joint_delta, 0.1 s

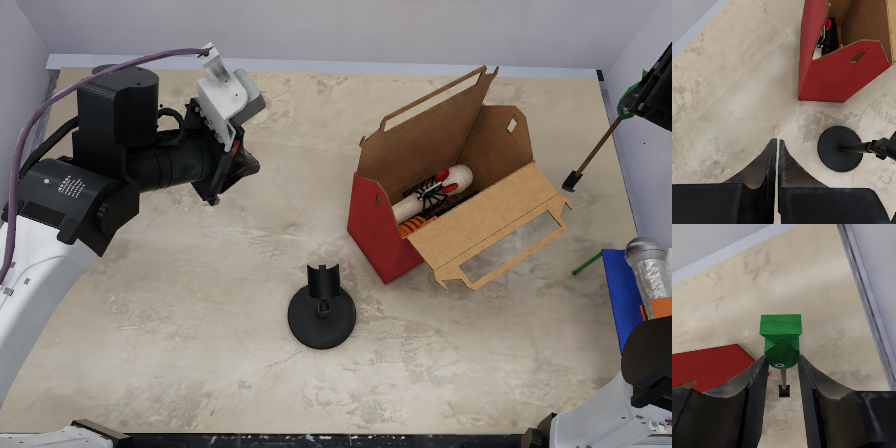R joints -21 105 114 -51 -11 8, 470 -433 281, 75 -7 -66, -28 -93 -22, 28. L joints -20 83 85 -36 30 17, 354 101 292, 51 -71 -48, -81 -59 1, 0. Camera 13 10 862, 41 -3 -91, 0 -100 3

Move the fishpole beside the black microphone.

R488556524436502522482 L474582572507550542500
